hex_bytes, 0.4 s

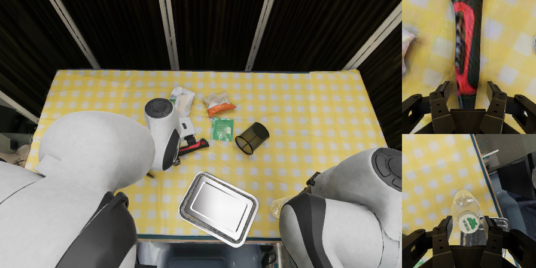R 270 627 85, 1 100 -1, -40 0 -92, 46. L -101 816 295, 0 100 -1, 37 -1 -93, 55. Camera 840, 1 91 42, 100 -1 0

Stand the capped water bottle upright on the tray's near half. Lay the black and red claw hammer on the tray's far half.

8058007F77FE8167F6FEB8018008037FB806800FFD
